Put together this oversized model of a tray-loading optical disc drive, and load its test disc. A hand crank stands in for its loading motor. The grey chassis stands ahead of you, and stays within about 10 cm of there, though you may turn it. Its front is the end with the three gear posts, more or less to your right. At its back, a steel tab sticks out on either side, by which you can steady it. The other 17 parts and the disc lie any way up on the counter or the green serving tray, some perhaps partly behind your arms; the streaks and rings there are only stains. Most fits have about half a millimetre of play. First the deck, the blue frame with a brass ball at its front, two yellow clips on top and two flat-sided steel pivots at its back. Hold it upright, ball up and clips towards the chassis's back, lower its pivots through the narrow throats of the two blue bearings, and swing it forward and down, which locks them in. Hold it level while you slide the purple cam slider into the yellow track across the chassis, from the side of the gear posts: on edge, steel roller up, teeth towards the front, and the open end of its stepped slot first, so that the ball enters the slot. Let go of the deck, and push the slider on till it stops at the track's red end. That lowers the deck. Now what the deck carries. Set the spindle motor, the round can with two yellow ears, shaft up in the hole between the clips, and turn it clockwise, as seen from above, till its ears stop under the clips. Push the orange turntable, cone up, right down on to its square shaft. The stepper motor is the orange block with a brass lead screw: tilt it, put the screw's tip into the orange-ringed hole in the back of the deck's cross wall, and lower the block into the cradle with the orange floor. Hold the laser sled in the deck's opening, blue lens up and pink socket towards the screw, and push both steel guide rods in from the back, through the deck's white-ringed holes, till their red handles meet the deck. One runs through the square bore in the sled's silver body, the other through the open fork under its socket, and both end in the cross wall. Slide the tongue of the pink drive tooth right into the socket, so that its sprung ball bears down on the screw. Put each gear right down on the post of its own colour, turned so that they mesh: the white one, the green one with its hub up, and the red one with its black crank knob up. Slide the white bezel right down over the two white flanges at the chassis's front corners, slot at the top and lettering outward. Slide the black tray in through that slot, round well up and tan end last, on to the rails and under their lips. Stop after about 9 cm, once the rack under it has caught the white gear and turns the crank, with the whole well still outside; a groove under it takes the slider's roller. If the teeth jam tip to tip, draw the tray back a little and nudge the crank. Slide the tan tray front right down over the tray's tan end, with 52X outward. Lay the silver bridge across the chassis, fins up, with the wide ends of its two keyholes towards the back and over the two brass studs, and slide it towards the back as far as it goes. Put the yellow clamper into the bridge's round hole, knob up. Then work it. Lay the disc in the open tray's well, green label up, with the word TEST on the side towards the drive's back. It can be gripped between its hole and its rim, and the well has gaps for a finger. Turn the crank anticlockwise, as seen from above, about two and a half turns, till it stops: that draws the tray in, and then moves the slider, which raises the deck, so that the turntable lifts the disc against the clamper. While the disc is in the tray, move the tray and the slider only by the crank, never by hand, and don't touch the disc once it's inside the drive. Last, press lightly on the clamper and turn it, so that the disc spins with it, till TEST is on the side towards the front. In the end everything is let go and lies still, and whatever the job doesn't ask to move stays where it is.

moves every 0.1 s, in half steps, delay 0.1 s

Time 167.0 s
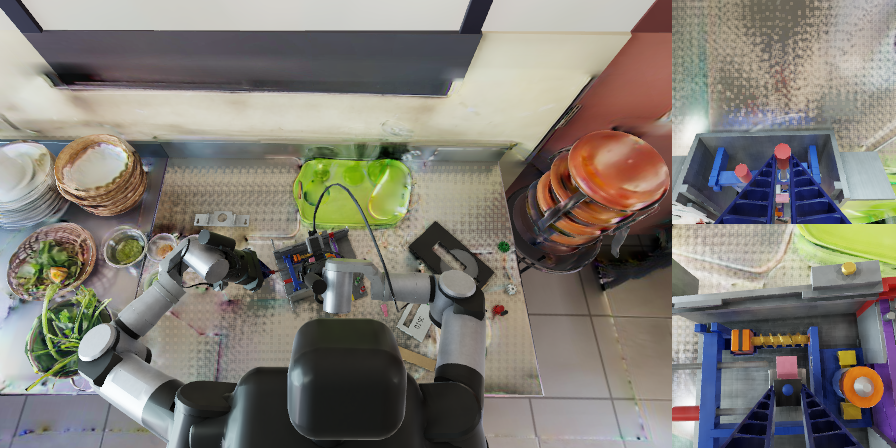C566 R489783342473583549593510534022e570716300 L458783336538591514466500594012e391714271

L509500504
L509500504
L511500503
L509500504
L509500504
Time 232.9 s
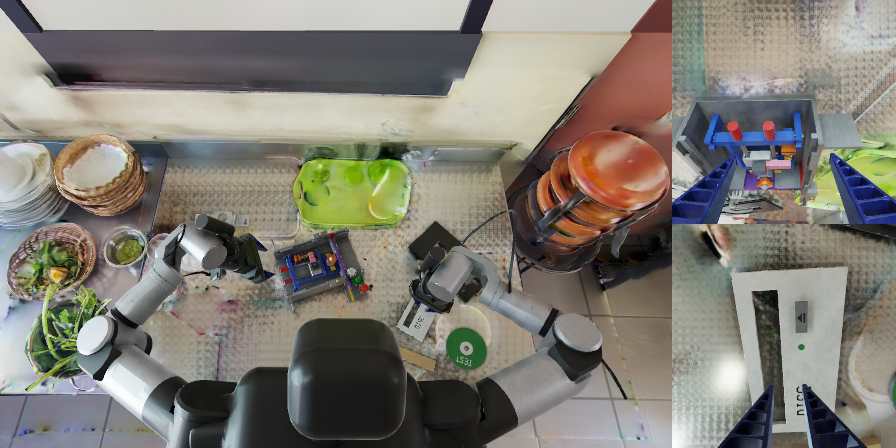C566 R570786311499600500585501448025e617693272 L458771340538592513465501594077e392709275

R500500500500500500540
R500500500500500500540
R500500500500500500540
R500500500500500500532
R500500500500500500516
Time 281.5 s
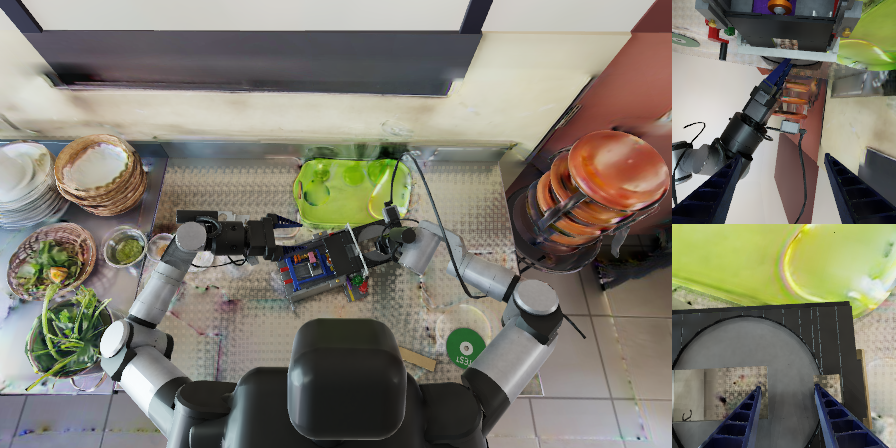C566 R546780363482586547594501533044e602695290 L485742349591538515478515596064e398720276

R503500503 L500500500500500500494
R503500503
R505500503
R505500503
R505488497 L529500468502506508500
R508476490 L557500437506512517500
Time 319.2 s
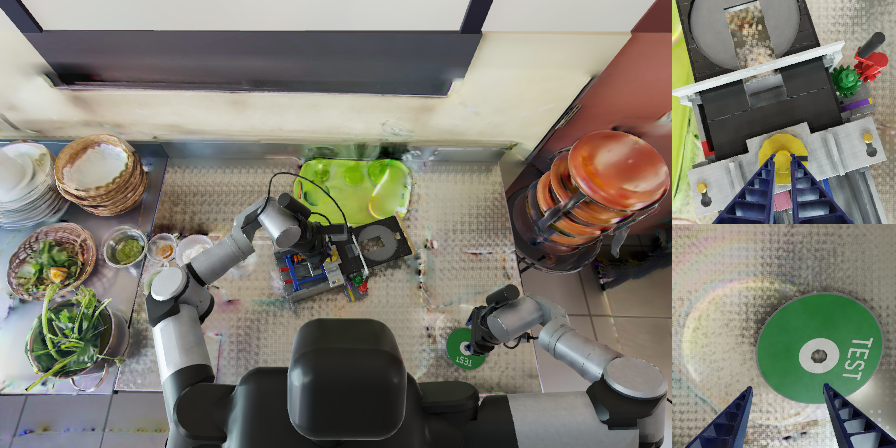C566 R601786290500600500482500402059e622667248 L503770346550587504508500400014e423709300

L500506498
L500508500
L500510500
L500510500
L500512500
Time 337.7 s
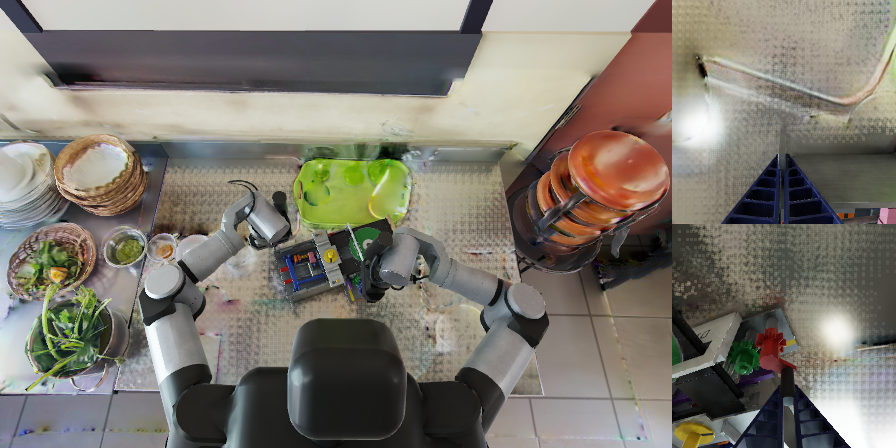C566 R524773319482598499502500400010e599704291 L458782357493598516594501534005e420705300

R520500497
R517500502
R515500504
R515498511
R515498513
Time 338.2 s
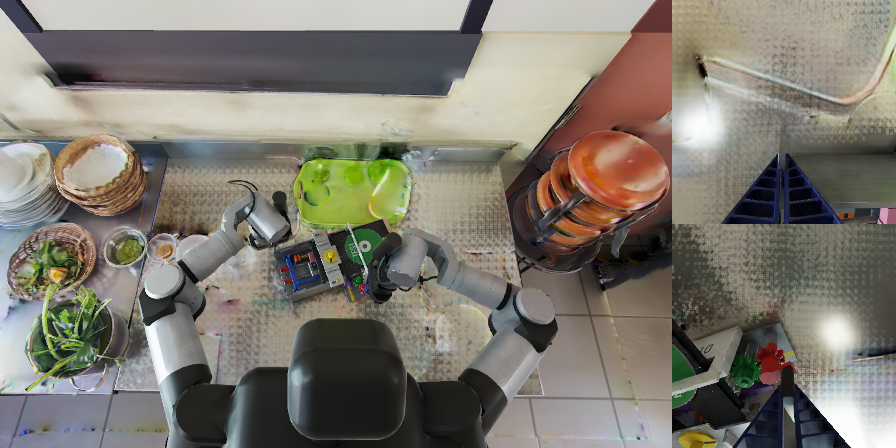C566 R529773320482598500502500400010e601703288 L458782357493598516594501534005e420705300

R512498516
R511498520
R506498523
R501498522
R497498521
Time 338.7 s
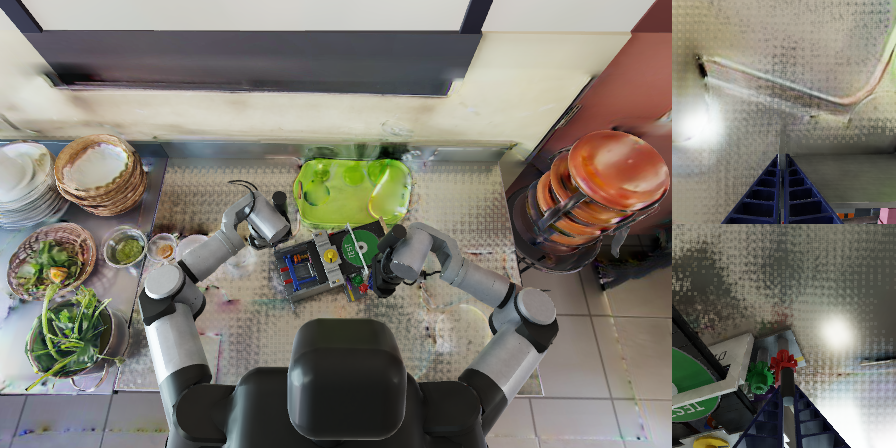C566 R530773323482598499502499400010e601703289 L458782357493598516594501534005e420705300

R491498523
R487498522
R482498519
R477498514
R474498510
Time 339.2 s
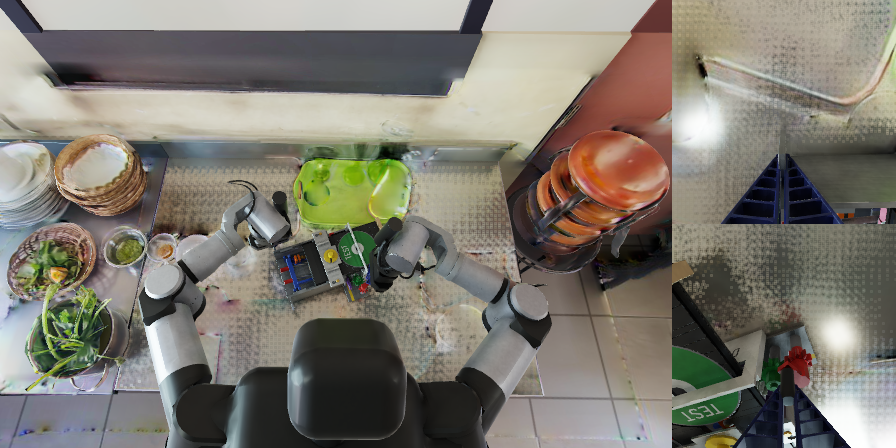C566 R529773327483599499502499400010e598704291 L458782357493598516594501534005e420705300

R474498504
R473498498
R479498497
R482500492
R478500487
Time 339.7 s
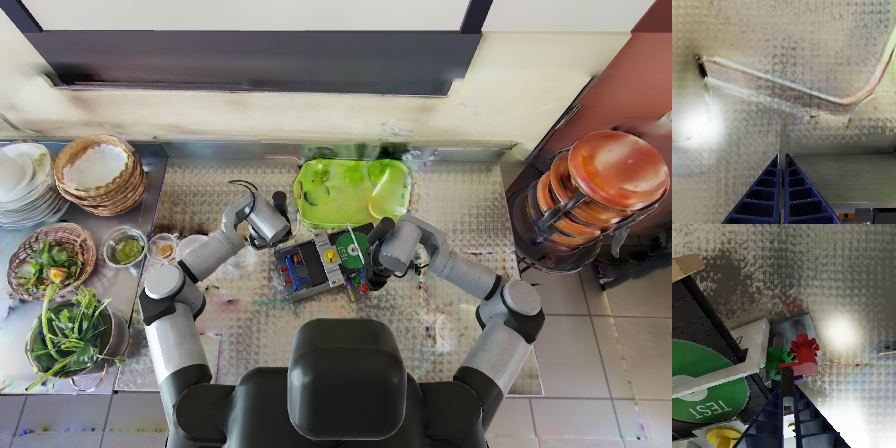C566 R525773328483599500501500400010e596704293 L458782357493598516594501534005e420705300

R477500481
R480500476
R490500476
R496502476
R504500481
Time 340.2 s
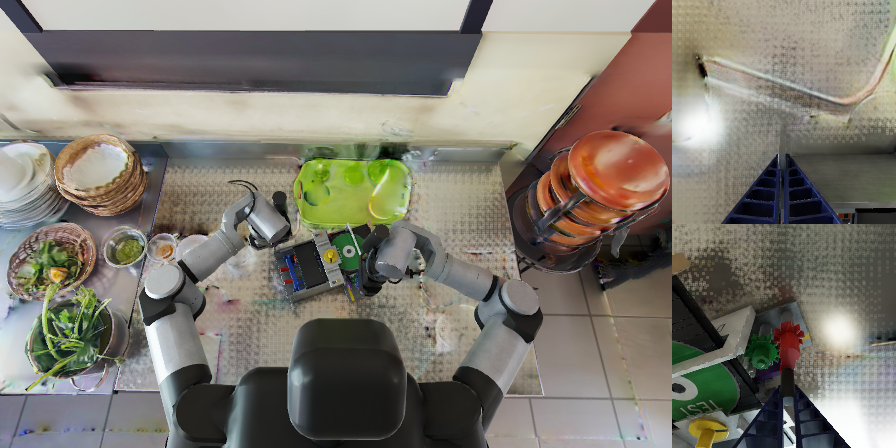C566 R521773323482598500502500400010e595705293 L458782357493598516594501534005e420705300

R508500482
R511500485e511510487
R514500488e513510487
R515500492
R517500496
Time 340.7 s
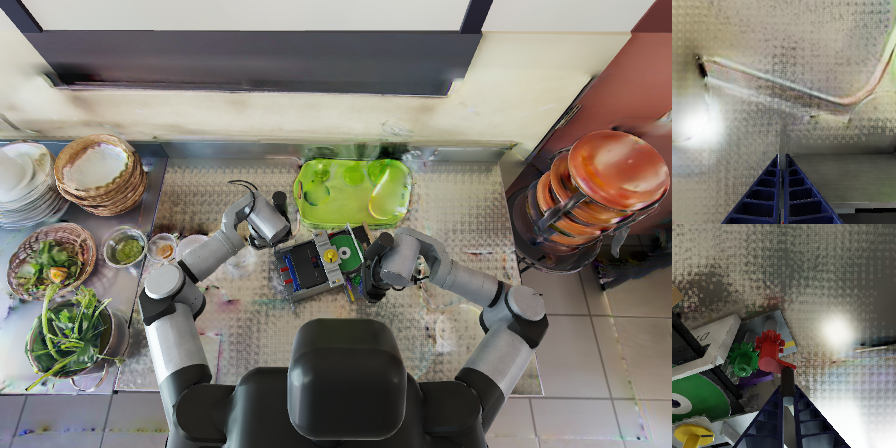C566 R525773319483598499502500400010e599706290 L458782357493598516594501534005e420705300

R516500500
R517500502
R509500502
R508498506
R511498510
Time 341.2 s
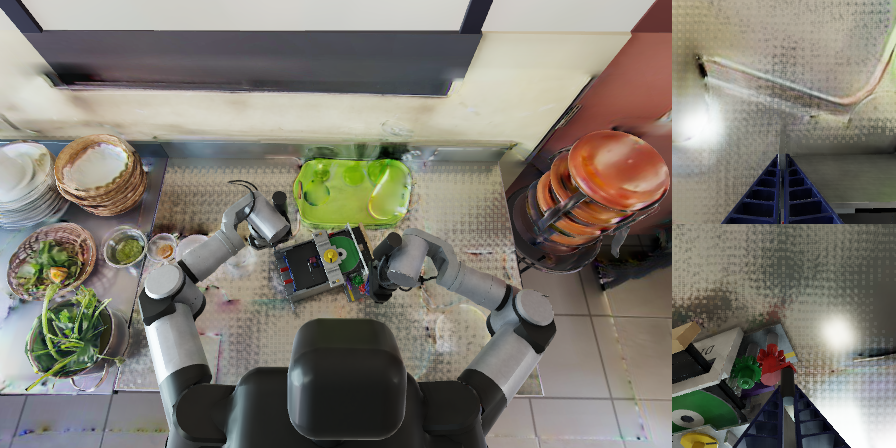C566 R528773319483598500502500400010e601705288 L458782357493598516594501534005e420705300

R512498514
R510498516
R507498521
R506498523
R500498527
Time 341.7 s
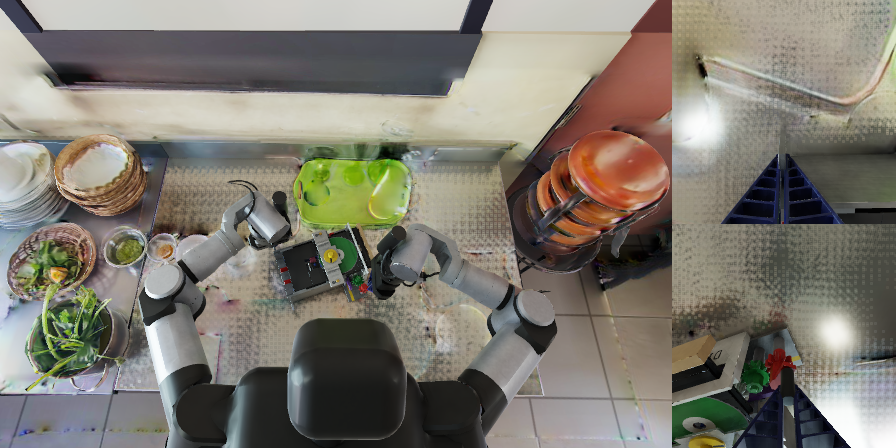C566 R530773322482598498503499400010e601705288 L458782357493598516594501534005e420705300

R496498526
R490498527
R483498525
R478498520
R475498514
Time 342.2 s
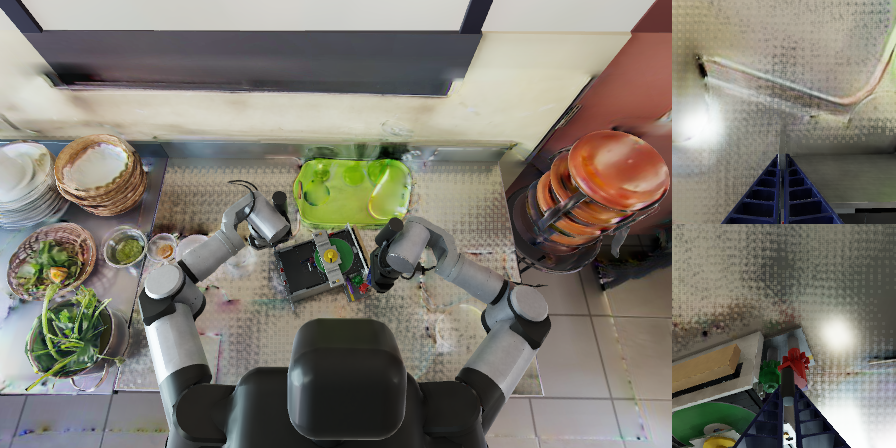C566 R529773326483599498502499400010e598705291 L458782357493598516594501534005e420705300

R480498509
R478498503
R473498500
R472498496
R471498491
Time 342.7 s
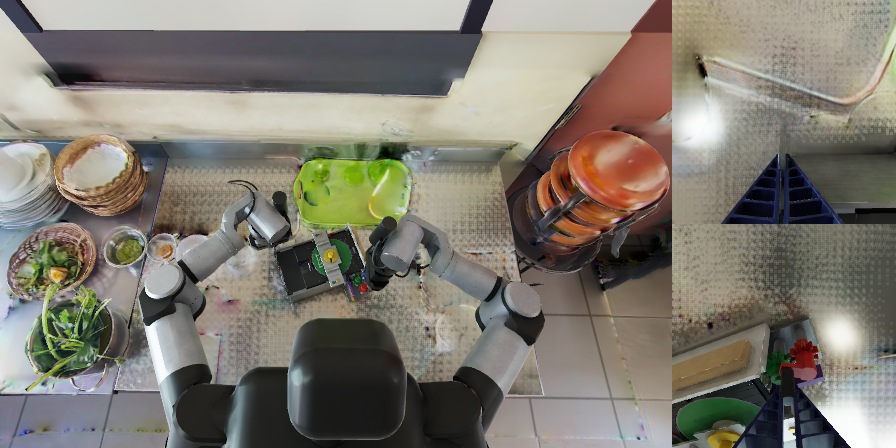C566 R526773328484599500501500400010e596705292 L458782357493598516594501534005e420705300

R473500484
R474500477
R479500472
R487500472
R498502474
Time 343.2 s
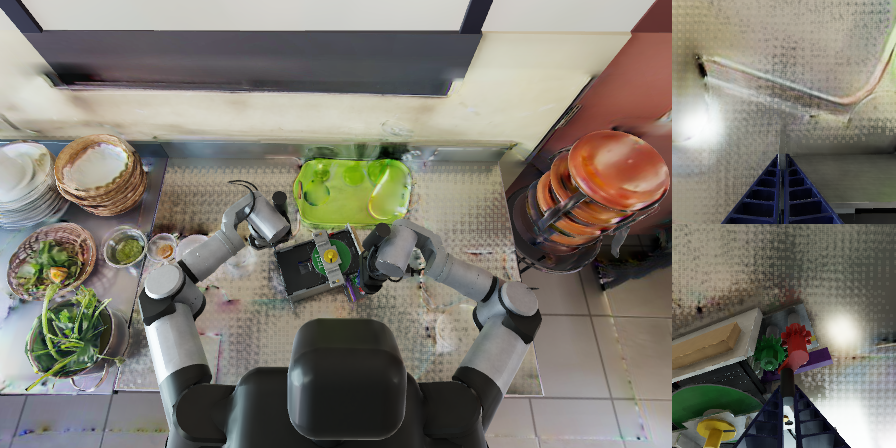C566 R522772324482598500501501400010e595706293 L458782357493598516594501534005e420705300

R503502477
R506502482
R509500487
R510500491
R509500494
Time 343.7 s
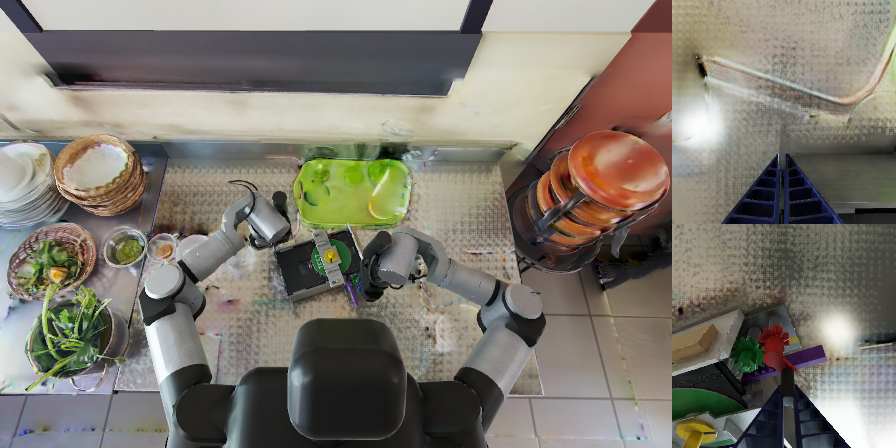C566 R523773320482598500502500400010e597706291 L458782357493598516594501534005e420705300

R507500496
R506500499
R508500498
R508500498
R506500501e502508493
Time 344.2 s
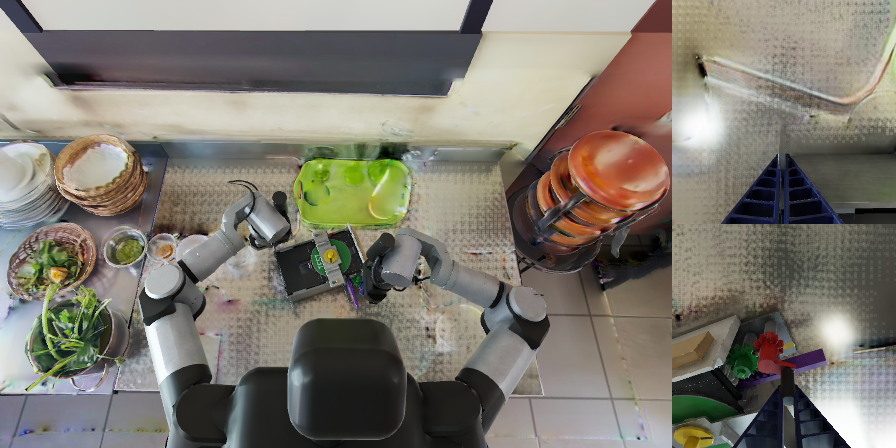C566 R524773319482598499502500400010e599706290 L458782357493598516594501534005e420705300

R506500501e502508493
R508500500
R510500500
R513500501
R513500501
